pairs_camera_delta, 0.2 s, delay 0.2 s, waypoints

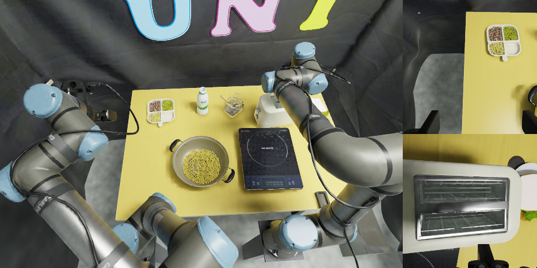R 448 -167 1118, 23 44 87, 95 -29 -11, 0. L -357 -50 814, -2 6 100, 100 -7 2, 88. Camera 1086, 0 -52 -86

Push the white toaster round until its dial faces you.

R: position x=+17 y=+19 z=+6 rotation rx=+1.8 ry=+2.1 rz=-0.6
